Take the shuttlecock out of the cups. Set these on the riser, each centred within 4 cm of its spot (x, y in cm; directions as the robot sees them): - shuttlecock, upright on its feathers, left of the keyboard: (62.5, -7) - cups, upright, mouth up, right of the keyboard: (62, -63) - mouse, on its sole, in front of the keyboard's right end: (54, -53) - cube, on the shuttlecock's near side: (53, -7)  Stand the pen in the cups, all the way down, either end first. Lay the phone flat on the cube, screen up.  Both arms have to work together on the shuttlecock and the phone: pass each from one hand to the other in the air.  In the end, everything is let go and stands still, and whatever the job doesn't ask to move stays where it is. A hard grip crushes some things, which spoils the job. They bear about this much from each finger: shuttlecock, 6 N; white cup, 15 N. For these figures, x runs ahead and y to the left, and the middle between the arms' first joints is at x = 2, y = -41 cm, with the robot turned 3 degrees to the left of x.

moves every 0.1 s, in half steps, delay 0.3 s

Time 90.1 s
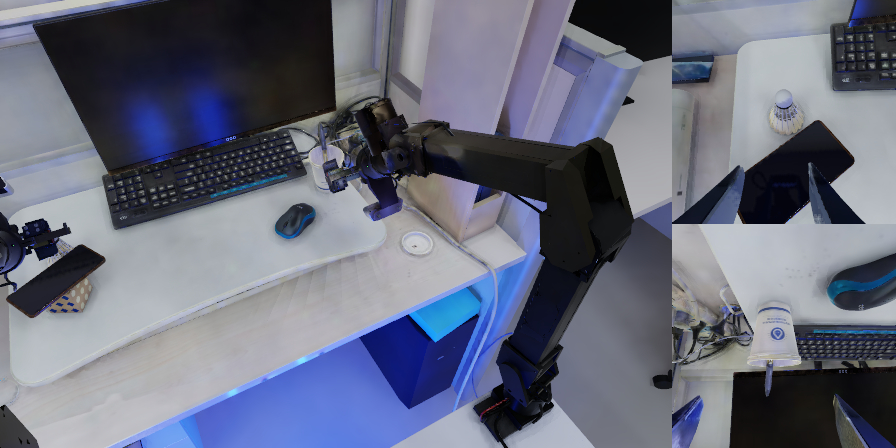C546 R508642421466567566411500454087 L378635367469566569591499542045

R499494503
R499496503
R499496503
R499494503
R498496501
R498496501
R499496503
R499496503
R499496503
R501496502
R501496502
R499496503
R499496503
R499496503
R499496503
R499496503
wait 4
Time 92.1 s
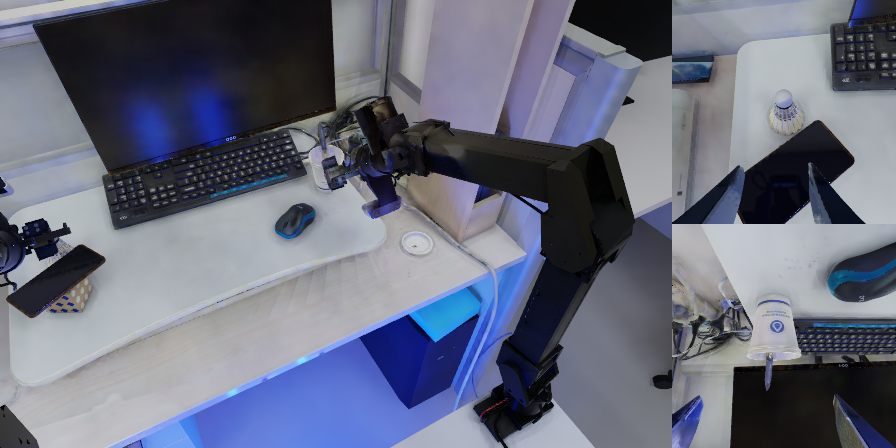C546 R507640422465566567411500454087 L378635367469566569591499542045

done
